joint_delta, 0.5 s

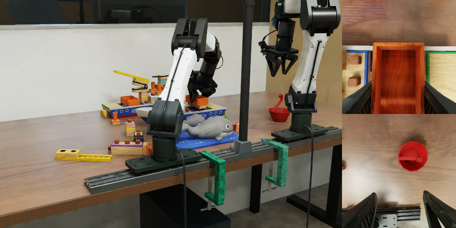R joints -26 71 67 -75 -1 -28, 207 -346 204, 18 -8 -98, 3 -100 8, 57. L joints -48 139 122 -51 -20 -44, 421 -118 86, 49 -1 -87, 0 -100 1, 52. Camera -784 651 379, 86 -46 -24, -47 -88 0

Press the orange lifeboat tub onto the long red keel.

R500500500500500500499 L500499485511499499489
